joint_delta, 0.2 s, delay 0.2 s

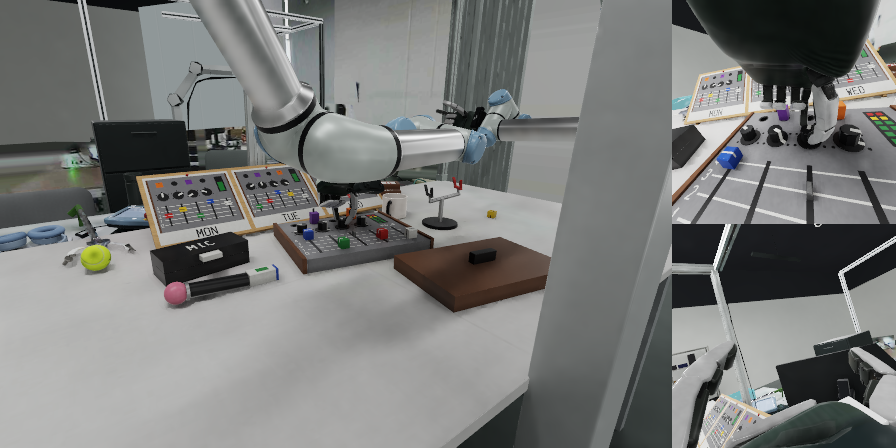R joints 85 -81 83 -190 -81 5, 771 -800 395, 59 71 37, 80 -53 -27, 94, tips 37 78 213, 34 190 206, 11 102 144, -14 105 142, -31 108 141. L joints -13 -173 -50 80 40 67, 512 -68 63, 0 0 -100, 98 19 0, 27, tips -30 97 212, -31 139 211, -14 98 148, 10 103 143, 26 109 141. Camera -361 557 398, 78 -54 -31, -57 -82 0

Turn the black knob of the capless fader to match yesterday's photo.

Rm500500500 L490566366431537657492t500500500i500500500
